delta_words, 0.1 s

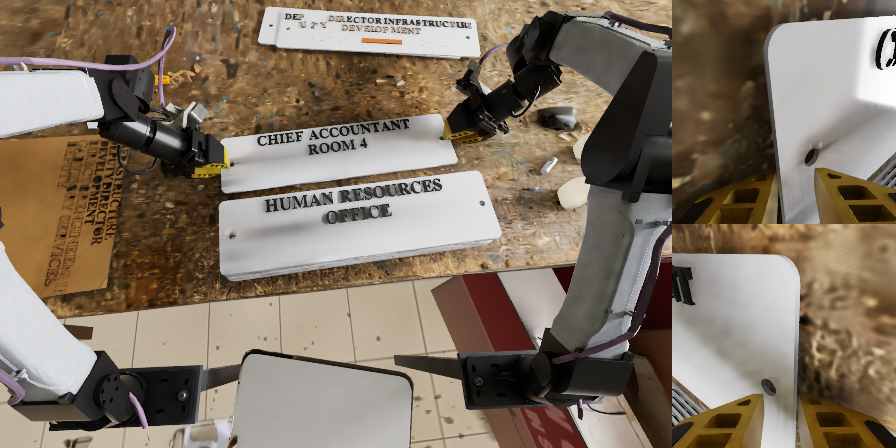R 246 537 404, -61 79 -11, 78 62 11, 17. L -211 537 328, 62 78 7, 77 -62 12, 19. Camera 554, 2 93 36, 100 -2 0

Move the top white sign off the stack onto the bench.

R right 17 up 1 away 2 tipright 2 open 1 L left 11 up 2 away 3 ccw 1 tipleft 3 close 1
